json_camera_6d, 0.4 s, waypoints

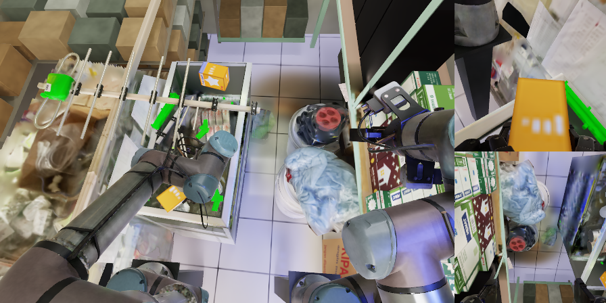R 335 -37 610, 10 -7 99, -100 -2 10, 88. L -164 139 919, -51 52 68, -67 -74 6, 64. Camera 984, -6 -39 -92
{"right": {"position": [0.335, -0.037, 0.610], "rotation": [-0.010, 0.997, 0.076, -0.995, -0.018, 0.097], "gripper": 0.088}, "left": {"position": [-0.164, 0.139, 0.919], "rotation": [-0.532, 0.430, -0.729, -0.674, -0.737, 0.057], "gripper": 0.064}}

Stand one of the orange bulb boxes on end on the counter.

{"right": {"position": [0.335, -0.037, 0.610], "rotation": [-0.010, 0.997, 0.076, -0.995, -0.017, 0.097], "gripper": 0.088}, "left": {"position": [-0.134, 0.137, 0.902], "rotation": [0.011, 0.867, -0.498, -0.772, -0.309, -0.556], "gripper": 0.024}}
